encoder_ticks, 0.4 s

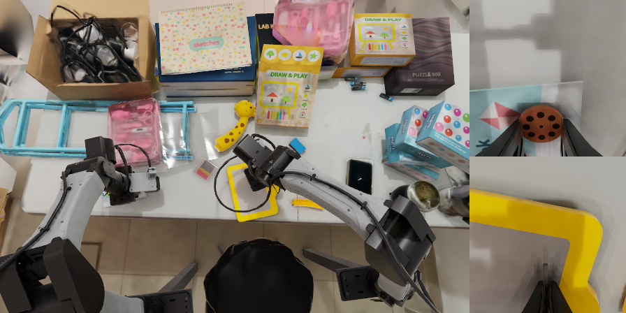R joints 42 124 92 -52 3 24, 330 -31 30, 10 2 -99, 30 -95 1, 5. L joints 9 112 71 -50 0 94, 335 361 18, -2 0 -100, -100 -8 2, 29. Camera 202 65 789, 25 -3 -97, -12 -99 0
2521,3464,3099,1452,2082,2319,5,2147,3326,2854,1484,2047,3118,29

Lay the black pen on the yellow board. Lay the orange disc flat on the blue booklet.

2522,3464,3099,1452,2084,2320,0,2148,3325,2858,1484,2050,3118,20
